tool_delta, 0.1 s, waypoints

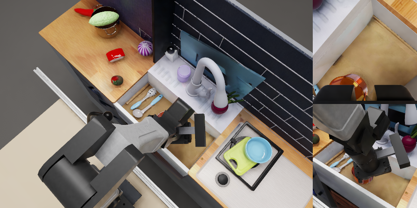R 37 792 178, 35 92 18, 1 18 -98, 3. Camera 762, 0 94 33, 100 0 0

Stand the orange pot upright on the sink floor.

R500490505505498504497
